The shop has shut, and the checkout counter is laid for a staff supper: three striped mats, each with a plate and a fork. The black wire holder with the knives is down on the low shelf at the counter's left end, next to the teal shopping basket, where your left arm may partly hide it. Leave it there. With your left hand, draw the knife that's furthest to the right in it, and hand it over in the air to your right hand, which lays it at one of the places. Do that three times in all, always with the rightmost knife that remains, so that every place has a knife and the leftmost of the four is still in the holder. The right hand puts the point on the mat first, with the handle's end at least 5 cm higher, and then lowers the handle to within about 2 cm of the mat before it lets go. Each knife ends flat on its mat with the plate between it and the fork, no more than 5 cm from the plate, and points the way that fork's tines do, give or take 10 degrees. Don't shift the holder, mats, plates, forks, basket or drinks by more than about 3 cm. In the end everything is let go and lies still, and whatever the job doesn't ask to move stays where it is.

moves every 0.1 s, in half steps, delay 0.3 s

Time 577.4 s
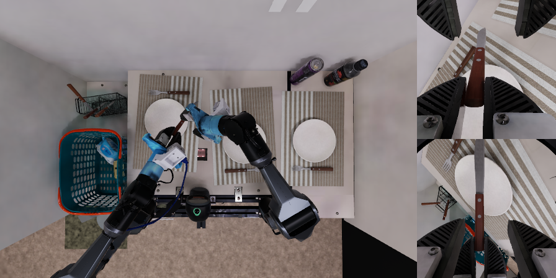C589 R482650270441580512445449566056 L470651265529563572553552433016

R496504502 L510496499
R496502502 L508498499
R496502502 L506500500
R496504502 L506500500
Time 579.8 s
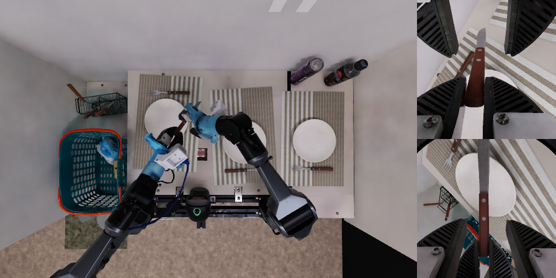C589 R479652271439578513448448568051 L472650265532562572551553432016

R490510503500500500460 L504500500
R494504502502498500460 L504500500
R498500502502498500470 L504500500
R502500498500498500486 L504496502
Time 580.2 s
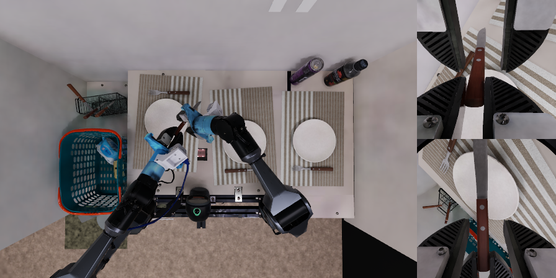C589 R476657272439578513449448569038 L472650265532562572551553432016

R502500498500498500487 L502496502
R502500498500498500487 L502496502
L502496502500498500514
L502496502500498500513
L502496502500498498510
hold
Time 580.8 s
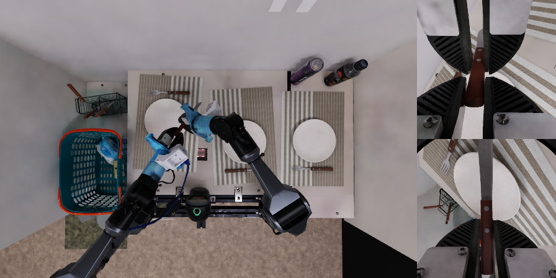C589 R475657272438577514450448569014 L472651265532562572551553432017

hold
hold
L495484486500500500510
L488472471500500500510
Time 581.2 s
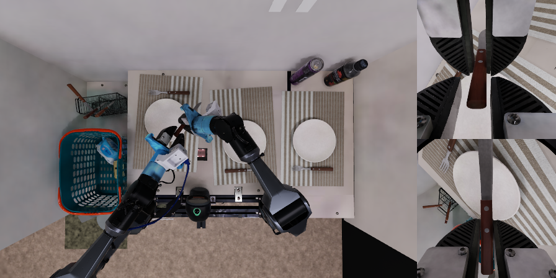C589 R475657272438577513449448569014 L472651265532562572552552432027

R516500505500506496490 L466472468498494498506
R535502512497512492490 L446476474496488496500
R555504516493520486490 L429494489492480495500
R572502523493526484490 L418510499488474495500
R582502527495530482490 L414522508486472495500
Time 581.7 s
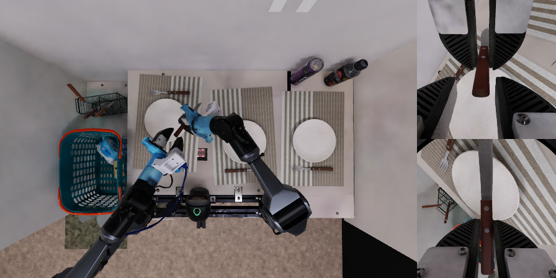C589 R476658272439578513449449569014 L470647262531562572553552433037

R584502528495530482490 L414526510487472493500
R584504526495530482490 L415524512489472493500
R584506524493530482490 L417524512489472493500
R584508524493532482490 L419520513489472493500
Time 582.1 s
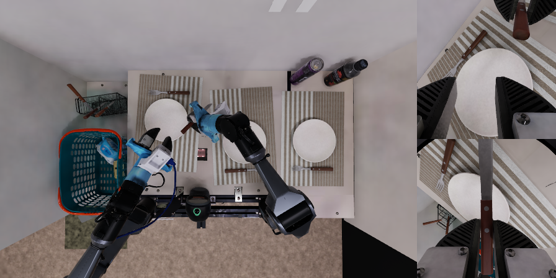C589 R485659274447583516455456577014 L457648263523565573564546439037

R584508522493532482490 L421524513489474493500
R584510522493532482490 L421526513489474493500
R584512522493532484490 L421526513489474491500
R584514522493532484490 L421524513489474491500
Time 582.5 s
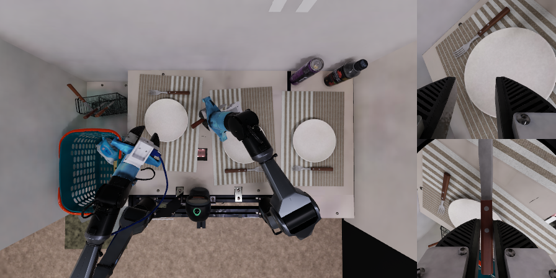C589 R496660277457588520463463585014 L443651266514567572576540448037

R584516522493532486490 L423522513489474491500
R582522521493532486490 L423520513491474489500
R579526519491530487490 L423520513491474489500
R577532517489530487490 L423522513491476489500
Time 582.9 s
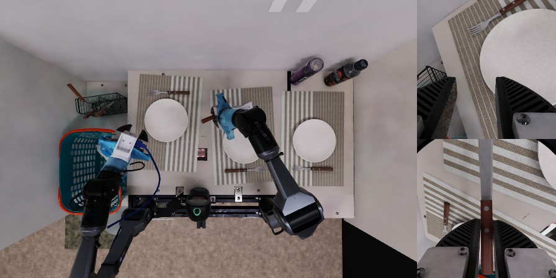C589 R508663280468592521475470592014 L430655268506571570585533459037

R577536517489530489490 L423522515493478488500
R573544517487528489490 L423522515493478488500
R569548515487526489490 L423522515495478488500
R549552511487516491490 L425522515495478488500
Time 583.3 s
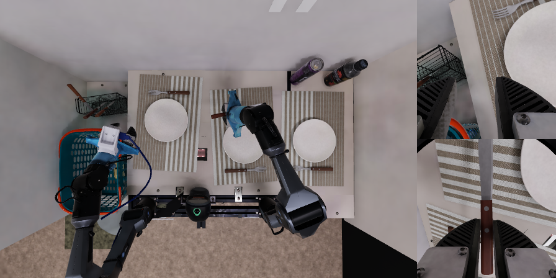C589 R518666283476595521488475596014 L417658271500574567592526472037

R532554506487508493490 L425524513495480488500
R518550503490502495506 L425524513497480488500
R514544503490500495500 L425524513497480488500
R508538505493500492500 L425524513499480486500
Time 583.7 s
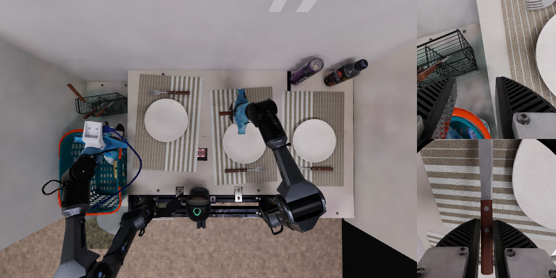C589 R526674285482597517498482598014 L404662274496576565597519484037

R507534510497502490500 L429522513499482486500
R507522508501502492500 L452516507499490490500
R505524508501502490500 L462516507501492492500
R503524508501502490500 L466516508502494494500
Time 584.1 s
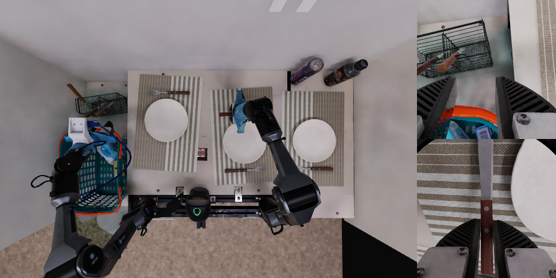C589 R527681285484598512497488599015 L391666276493577563599512497037

R503526508501504490500 L466516508502494494500
R503524510501504490500 L468512508502492496500
R505516510501504492500 L480506505502496498500
R503514510503504492500 L484506505502496498500
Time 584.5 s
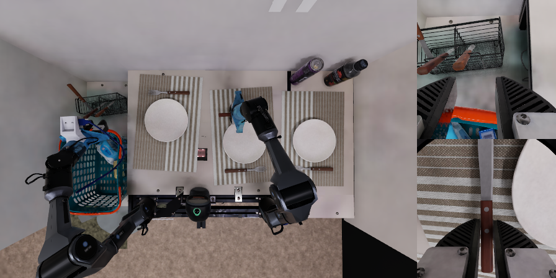C589 R527684285488599511496489599015 L384670277492577563600508503037

R503514508503502492500 L484506507
R503516510503502492500 L482506507502496498500
R503518510503502492500 L480506505
R503518510503504492500 L480506505502496500500
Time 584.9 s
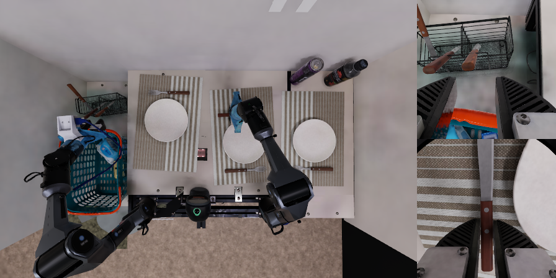C589 R527686285492599511497489599015 L380672278492577563600506506037

R501518510503504490500 L482506505
R503512510503504492500 L486504505
R503508508502502496500 L492500503
R505504508 L494498502
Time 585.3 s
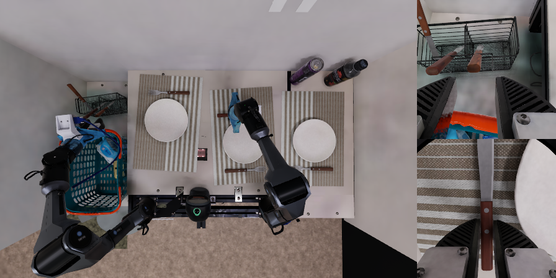C589 R527689285495599511496489599015 L378673279492577563600505507037

R505502508 L496496500
R502502506 L496496500
R502502506 L496496500
R500502506 L496496500
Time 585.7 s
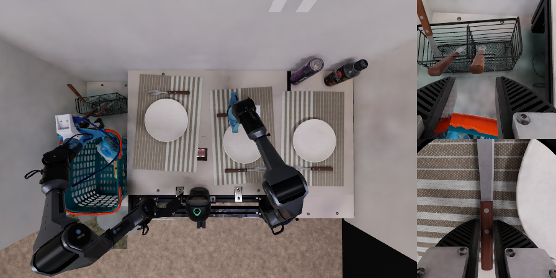C589 R527690286497599511497489599015 L377674279491577563600505508037

R502502506 L496496500
R502502506
R502502506
R502502506
R500502506
R502502506
R502500504
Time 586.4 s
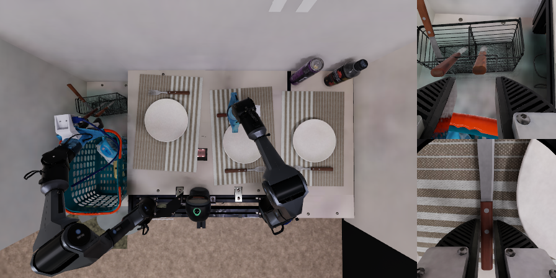C589 R527690286497599511497489599015 L376674280491577563600505508037

R502500504
R502500504
R502500504
R502500504502500498514 L503512512
R502500504502500498511 L504524526502500498500
R502498504502500498506 L500536534
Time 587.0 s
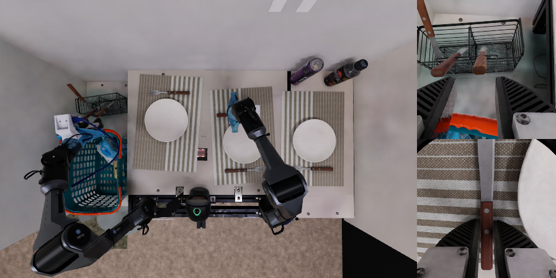C589 R526690286498599511497489599015 L376674280491577563600505508037

L501540538
R502484502 L500536536500500502496
R502468502 L500532532
R502448502 L500528528500500502494
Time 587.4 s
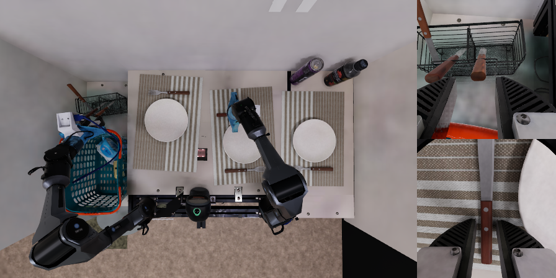C589 R527690286498599512497488599025 L376677283492577564600504509037

R504436498502500500500 L500524524
R489434493504492504506 L499516516500500502495
R473436488507486508506 L501508510
R457446485507478510508 L502504506500500502481
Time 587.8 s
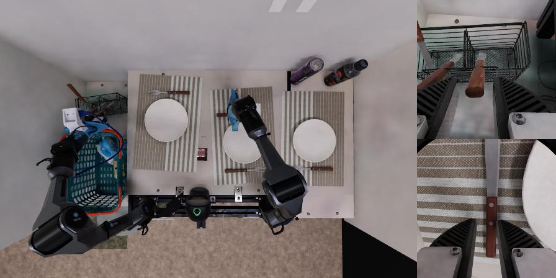C589 R526686287498599513497487599025 L376683287491576564600504509032

R443454482505472512505 L504502506500502502482
R437458480505468514507 L504502504500502500480
R434460478507468516505 L504502504500502500484
R434460478507468516507 L506488494500500500485
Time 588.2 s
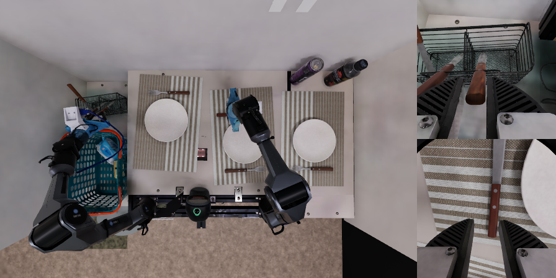C589 R523678287494598516491483598033 L375684289491576564599504509019

R435460480507468516505 L507474484500500500485
R433462482509468515507 L510454469
R433460484509468515505 L511440455
R431458485511468517506 L518434447498496506490
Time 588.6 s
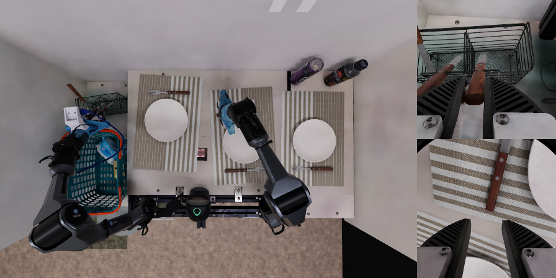C589 R513673284484597517476480595042 L375683288491576564599505509016

R431456485511468517500 L526436444497494512490
R433458484511468517507 L536438445497490520490
R431458485513468517505 L547440451500488524490
R431458485513468517500 L555446458500486528490
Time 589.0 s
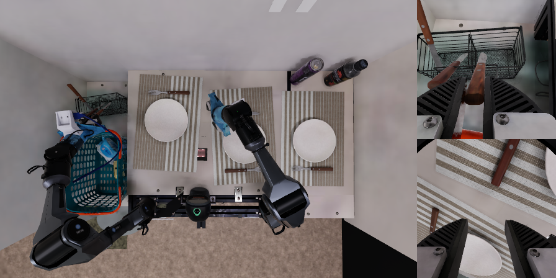C589 R504670282475596516464476590049 L376674284490576565599506509016

R431458483513468519500 L556454464502486528490
R451466489511478513500 L540468475503490522490
R451468489511478513500 L546472475504490524490
R447466488511476515500 L558472474502488526490
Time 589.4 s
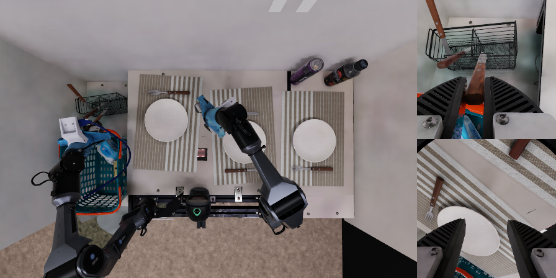C589 R493665279464592515450467580055 L385664275475575562597520515016

R437462484513472517500 L575468477504498530490
R431464483513470519500 L575462481506510532490
R429468481513470519500 L575466479506522530490
R431470481513468517500 L578472475506528530490
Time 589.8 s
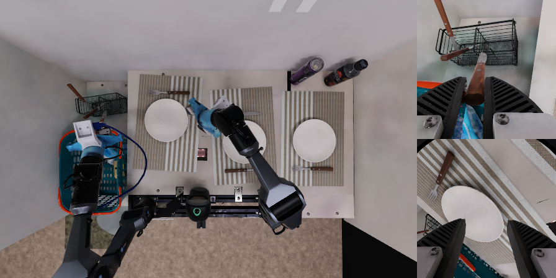C589 R485660277456588514443460572055 L394659271462570560592533519016

R431470481513470517500 L578478471506530528490
R431470481513470517500 L578480471506532528490
R430470479513470519500 L578480471506534528490
R430470479513470519500 L580480473506534528490
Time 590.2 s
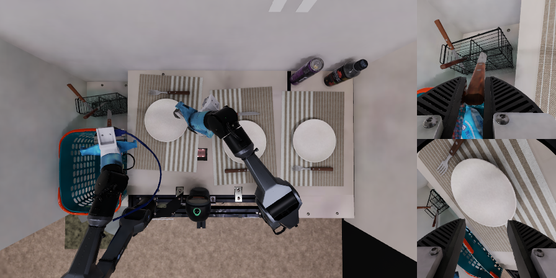C589 R475656274446583512436450559055 L407654267459562567588547509016

R430472479513470519500 L580484473506534528490
R430470479515472519500 L580488473506536526490
R453478483511480513500 L551492481505524518490
R455482485509484513500 L545492485505522516490
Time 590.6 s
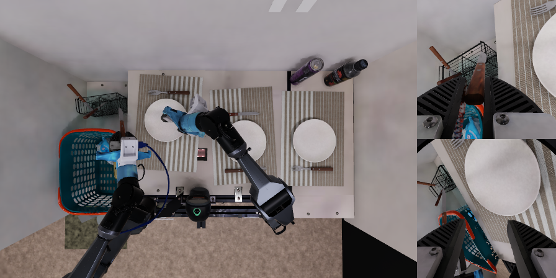C589 R465653271437577507433441545055 L421651263466556576581559493016

R457486489509488513500 L545492489505520516490
R455486489509488513500 L547494489505520516490
R468488494507492510500 L532494492505514512490
R472488494507492508500 L526498496505510510490
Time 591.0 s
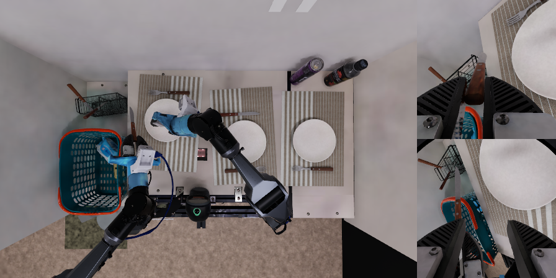C589 R457651268432573504432435534055 L432651260473552581572567482016

R478490495504494506500 L524498498505510510490
R480492495504494506500 L524500498503510510490
R480492495504496506500 L520500499503510510490
R482492493504496506500 L518500499503508510490
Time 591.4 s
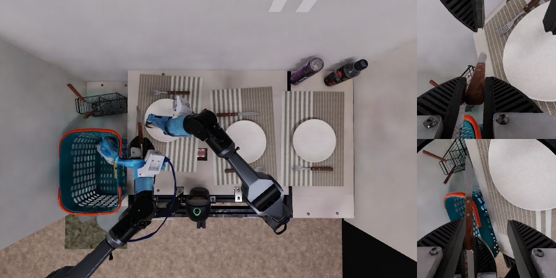C589 R452651267429570503433432529055 L438650259478549584567570477016

R482490495504496506500 L518498501503508510490
R482490495504496506500 L518498501503508510490
R482490497502496506500 L518498501503508510490
R486490497502498506500 L512496501503506508490
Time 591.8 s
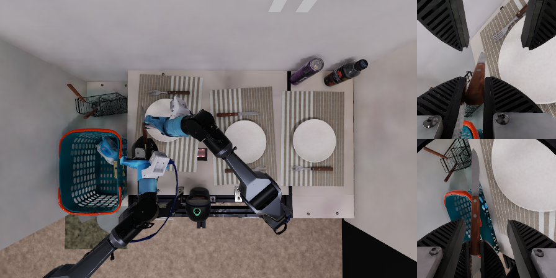C589 R450651267428570502433431527055 L442650258481548585564572474016

R490490499502498506500 L506496502504504506490
R494490498 L502494502504502506490
R494492496 L502494502504502504490
R496492496 L500496502
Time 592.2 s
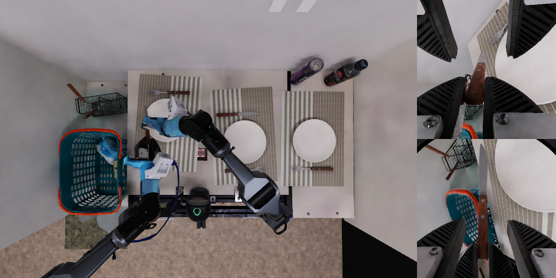C589 R448651266428569502434430526055 L444650258482548586562573472016

R496492498 L502498502
R496490496 L502498502
R496490498 L500498502
R496490498
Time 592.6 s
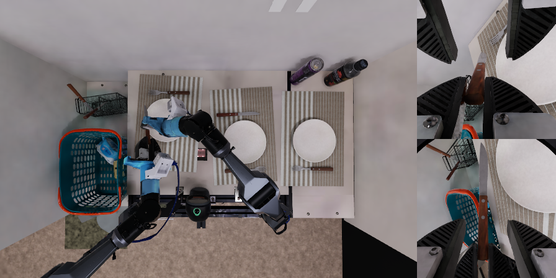C589 R448651266427569502434429526055 L444650258482548586561574472016

R496490496
R496490496
R496490498
R496488498
R496488498
R496488496
R496488496
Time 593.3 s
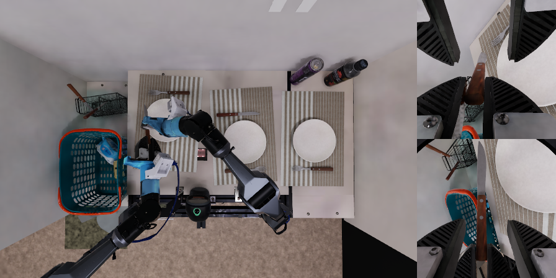C589 R448651266427569502434429526055 L444649258483547587561574472016

R496488498
R496488498
R482494497500500504496
R468500496500500506500
R462506497500500506493
R464512496500500506495
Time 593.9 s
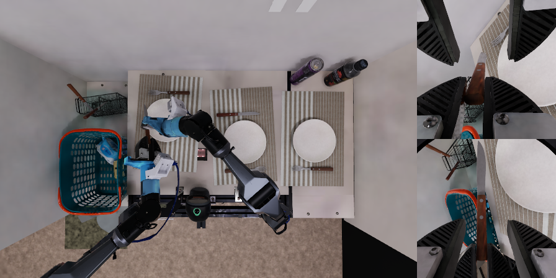C589 R448651266427569502434429526054 L444649258482546587560575473016

R470512500500500504494
R474508502
R480498503500502504460
R488494501502502504460
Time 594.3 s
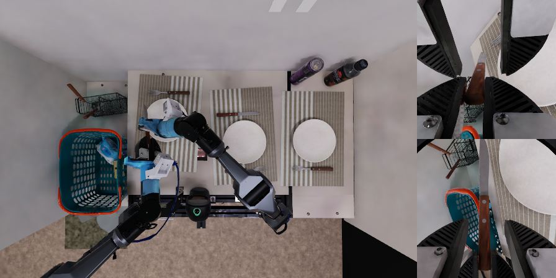C589 R443654266427568501435429526047 L444649258482546587560575473016

R494490502502502504470
R498492502502500502486
R498492502502500502486
R498492502502500502486
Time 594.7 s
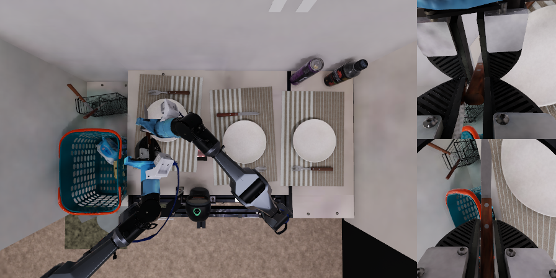C589 R440656266426567501435428526015 L444650258482546587560575472016

R498492502 L500498502500500500514
R498492502 L500498502500500500513
R498490502 L500498502500500500510
R498490502
R498490500
R500492500
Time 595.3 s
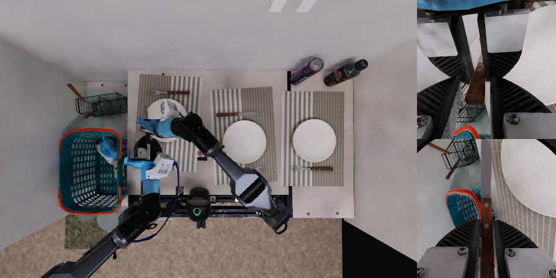C589 R440656266426567501435428527015 L444650258482546587560575472027

R500494500 L505490484500500500510
R500494500 L510482467500500500510
R504500498510492497490 L509468453498500496506
R508506497520484493490 L507458447495498490500
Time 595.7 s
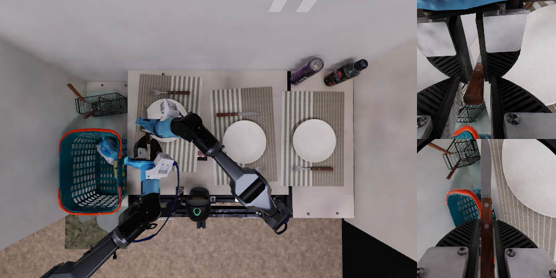C589 R440656266426567502436428526015 L444649258482546587560575472029

R513512491529472488490 L489450457487496483500
R517516485533466486490 L474448468478494475500
R521516479535462484490 L454458479474492476500
R522514476535460484490 L443468488472488478500
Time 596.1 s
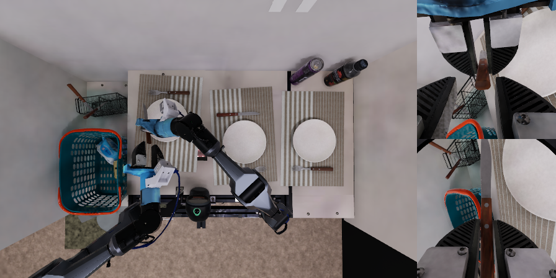C589 R441656266427568502433428520015 L446644252483547586561574472037

R522506474535460482490 L437484494473486484500
R522502474535460482490 L440492500475486486500
R524500472535460482490 L442502508479486487500
R524498472535460484490 L443508514481484487500
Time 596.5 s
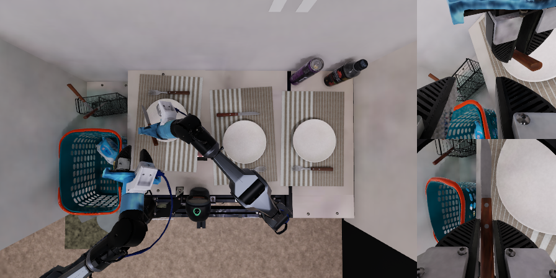C589 R444661264433574500426433494015 L437637249481560577572562469037

R524502472533460482490 L447514520481482487500
R524504474533460482490 L450518525481482487500
R524506474533458480490 L450520531483482487500
R524506474533458480490 L450520535487482487500
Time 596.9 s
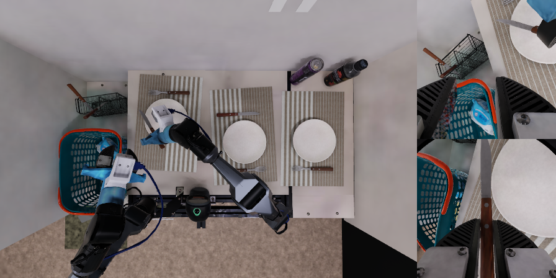C589 R447662260440580500425444466015 L424637250476571566579554471037

R524506474531458480490 L451518539491482487500
R524504474531458482490 L453516543493482486500
R524504476531458482490 L453514545495484486500
R524504476531458482490 L453514547497486486500
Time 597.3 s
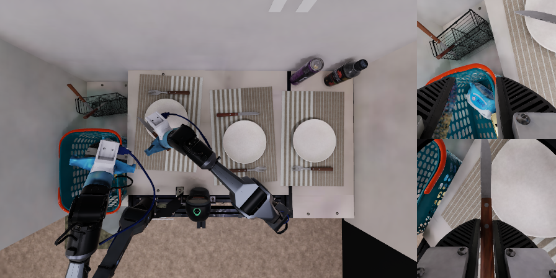C589 R450665257449586501430459442015 L414641253471580553585547476037

R523502478531458482490 L451514549499486486500
R523500480531458482490 L451514551499486486500
R521498483531458482490 L451514551499486484500
R521498483529458480490 L451516551501488484500
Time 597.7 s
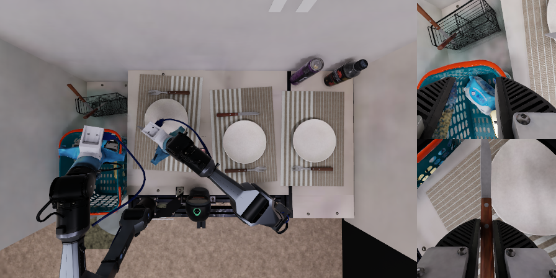C589 R454666253456590503440473424015 L406644258471584545589541482037

R521500483529458480490 L451518549501488484500
R523502482529458480490 L451520547501488482500
R525508480527458478490 L449522546499488482500
R521510483527458478490 L449524542499488482500
